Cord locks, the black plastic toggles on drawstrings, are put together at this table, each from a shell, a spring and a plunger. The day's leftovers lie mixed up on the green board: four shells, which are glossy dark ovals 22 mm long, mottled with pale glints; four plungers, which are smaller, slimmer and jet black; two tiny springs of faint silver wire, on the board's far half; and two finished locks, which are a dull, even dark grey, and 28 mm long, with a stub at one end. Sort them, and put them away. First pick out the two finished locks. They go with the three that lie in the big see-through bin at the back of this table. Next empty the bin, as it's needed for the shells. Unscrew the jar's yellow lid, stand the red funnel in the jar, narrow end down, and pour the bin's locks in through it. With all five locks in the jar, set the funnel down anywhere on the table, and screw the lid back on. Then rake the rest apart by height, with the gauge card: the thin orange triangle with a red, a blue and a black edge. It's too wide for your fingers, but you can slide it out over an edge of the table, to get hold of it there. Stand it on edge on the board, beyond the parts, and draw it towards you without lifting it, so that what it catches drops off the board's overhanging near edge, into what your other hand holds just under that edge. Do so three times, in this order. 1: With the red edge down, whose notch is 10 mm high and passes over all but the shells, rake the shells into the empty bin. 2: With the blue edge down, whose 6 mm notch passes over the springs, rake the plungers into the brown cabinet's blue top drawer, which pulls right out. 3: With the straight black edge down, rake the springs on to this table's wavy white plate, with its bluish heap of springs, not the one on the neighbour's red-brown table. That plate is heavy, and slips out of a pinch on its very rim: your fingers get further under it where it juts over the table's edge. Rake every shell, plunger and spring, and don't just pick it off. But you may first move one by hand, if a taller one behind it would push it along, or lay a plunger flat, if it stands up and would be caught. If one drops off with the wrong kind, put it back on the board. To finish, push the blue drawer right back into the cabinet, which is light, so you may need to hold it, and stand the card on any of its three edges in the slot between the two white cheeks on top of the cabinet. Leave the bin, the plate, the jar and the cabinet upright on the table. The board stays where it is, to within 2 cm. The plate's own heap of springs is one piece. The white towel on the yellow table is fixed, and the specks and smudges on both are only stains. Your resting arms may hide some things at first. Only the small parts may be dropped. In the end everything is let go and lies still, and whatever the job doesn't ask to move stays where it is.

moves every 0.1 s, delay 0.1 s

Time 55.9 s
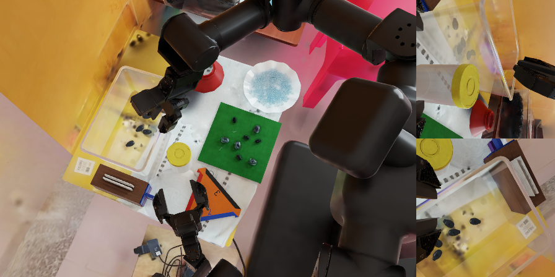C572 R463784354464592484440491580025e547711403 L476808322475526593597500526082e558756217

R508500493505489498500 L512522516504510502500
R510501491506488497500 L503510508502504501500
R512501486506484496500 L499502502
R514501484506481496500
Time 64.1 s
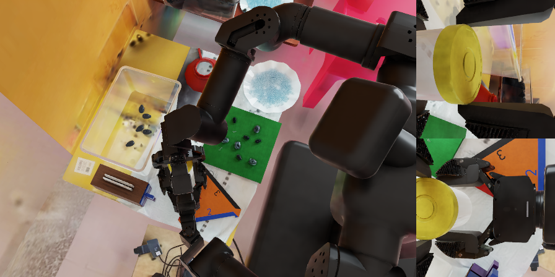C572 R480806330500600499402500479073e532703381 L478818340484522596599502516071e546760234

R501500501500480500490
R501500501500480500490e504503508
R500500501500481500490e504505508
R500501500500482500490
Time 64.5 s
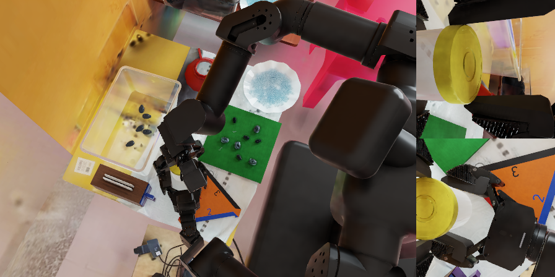C572 R480806330500600499413500451073e533701384 L479818340485522596599502515071e546760234

R500500501500481500490
R500500501500481500490
R500500501500481500490e502505503
R500500501500481500490e502507502
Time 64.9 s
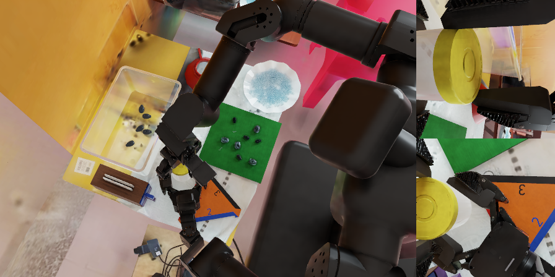C572 R481806330500600499430500429073e533700385 L479818340485522596599502515071e546760234

R500500500499482500490
R500500501500481500490
R500500501501481500490
R499500501501481500490e499505495
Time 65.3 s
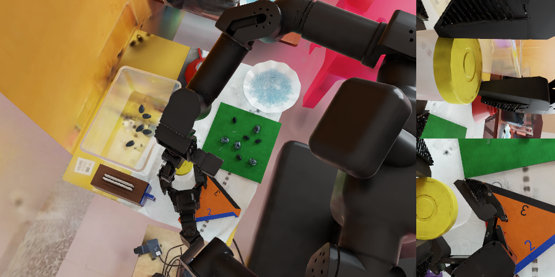C572 R481806330500600499452499412073e533702384 L479818340485522596599502515071e546760234

R499500501500481500490e500508495
R500501500499482499490
R499500500500481500490
R499499501500481500490
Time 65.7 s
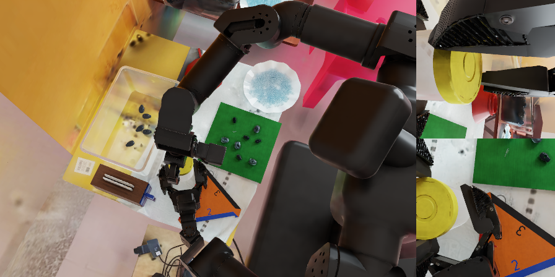C572 R481806330501600499479500402073e532703381 L479818340485522596599502515071e546760234

R500497501500481500490e497502491
R500495501500481500490e498503491
R500494500500482500490
R499486500500484500490
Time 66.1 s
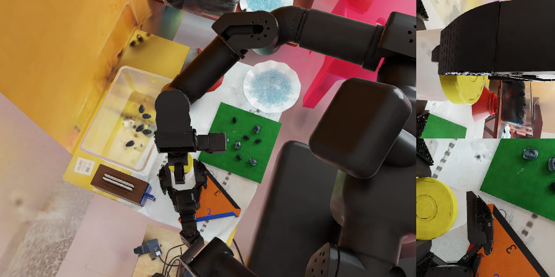C572 R481805330501600500508500400073e531702377 L479818340485522596599502515071e546760234

R499478500500486500490
R499485501500492500490
R498494500e500502500
Re501505501
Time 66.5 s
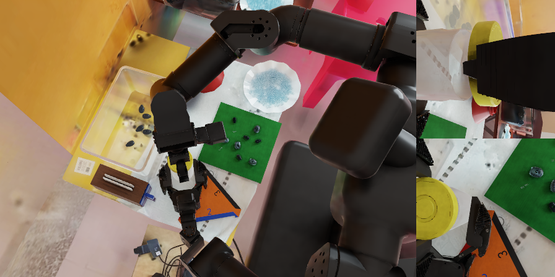C572 R481799330501600500524500403073e530698375 L479818340485522596599502515071e546760234

hold
hold
hold
R503498516500504500490
R507496530500508500490
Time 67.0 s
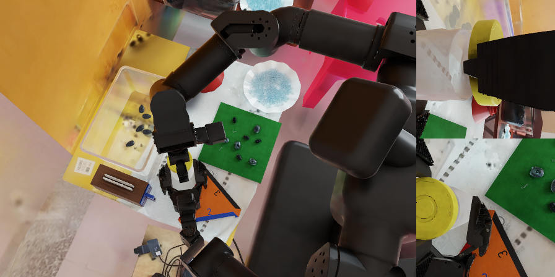C572 R481799331501600500523499403073e530699377 L479818340485522596599502515071e546760234

R508495537501510500490
R505496519500505500490
R505498519499505500490e511505521
R507499527500508500490e516506528
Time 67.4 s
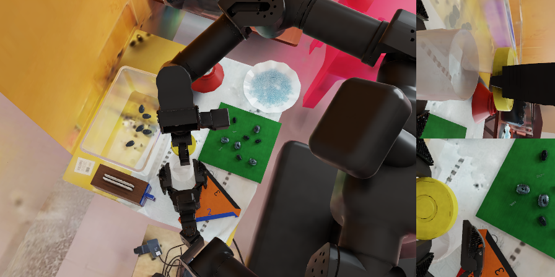C572 R483798343501600500512500401073e535699388 L479818340485522596599502515071e546760234

R508501536500510500490
R506500517499505500490
R506502519499506500490
R507504526499509500490
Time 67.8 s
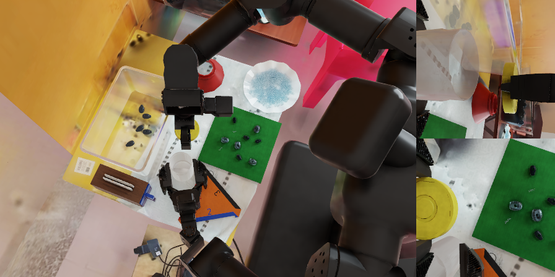C572 R486798354501600500501500400073e540700398 L479818340485522596599502515071e546760234

R508506537500511500490
R506504520500506500490
R506513515500507500490
R506522518500511500490
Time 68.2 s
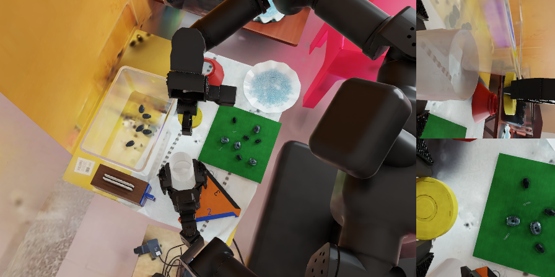C572 R487800365500600499489499401073e546701405 L479818340485522596599502515071e546760234

R508527523500512499490
R505531513500511499490
R503535505500510500490
R503536501500509500490e503524494
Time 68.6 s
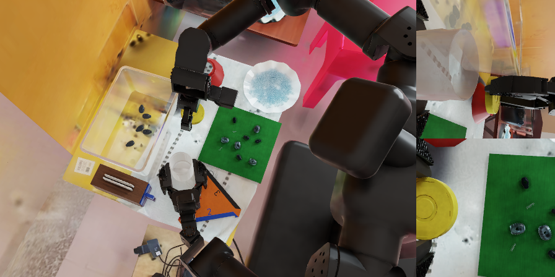C572 R489811371500600499473499404073e549706407 L479818340485522596599502515071e546760234

R503525500500506499490e502519495
R501519499500505499490
R498517499500504500490
R500518499500503500490
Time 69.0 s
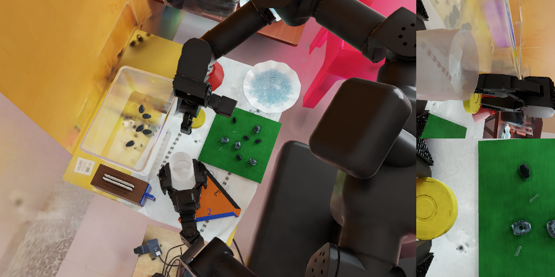C572 R489821372501600499464500407073e549713405 L479818340485522596599502515071e546760234

R501515500500503500490
R501513500
R501508500500501500490
R501506500
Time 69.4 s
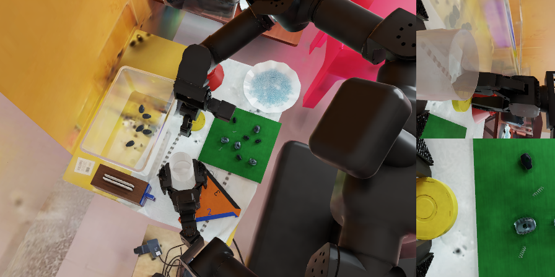C572 R489826371501600499461499408073e549716403 L479818340485522596599502515071e546760234

R501507500
R501508500
R501509499
R500509500
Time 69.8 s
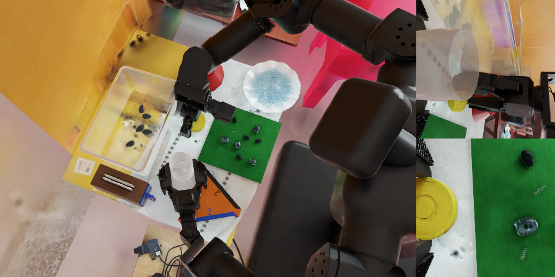C572 R489829371500600499461499408073e549717402 L479818340485522596599502515071e546760234

R501506500
R501502500501500500514
R501501499500500500510
R501501499500500500508
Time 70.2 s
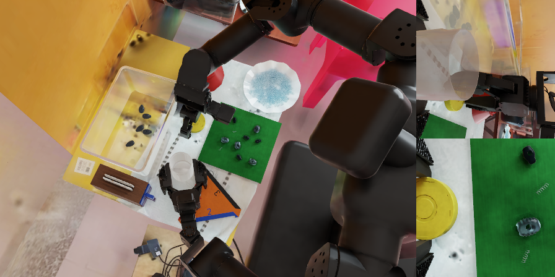C572 R489830371500600499461500408075e549718401 L479818340485522596599502515071e546760234

R501501500500500500505
hold
hold
hold
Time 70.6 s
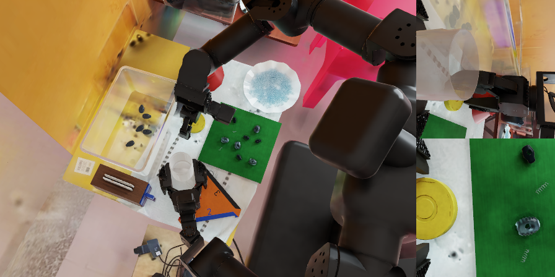C572 R489831371500600499461499408082e549717402 L479818340485522596599502515071e546760234

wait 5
R502479501500503501500
R503458501500506502500
R502463500498511506500
R504480496497514509500
R512491498497516508500
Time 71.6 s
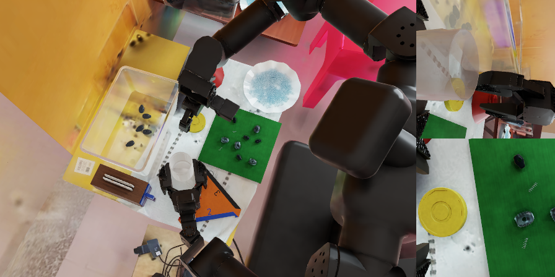C572 R491819373495600499449497414082e557714411 L479818340485522596599502515071e546760234

R512492497497516508500
R511491499498516508500
R512491498498516507500
R511491498497516508500
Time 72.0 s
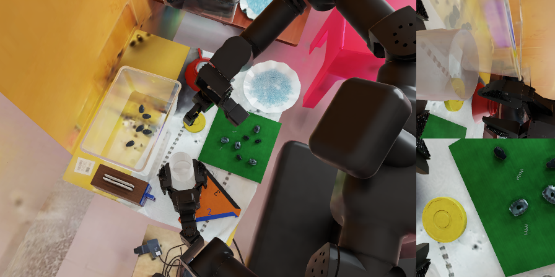C572 R495816375483598500430487430082e569715419 L479818340485522596599502515071e546760234

R511492499497516508500e527510507
R512492500497517508500e525511505
R512492499497517507500
R511492499497516507500
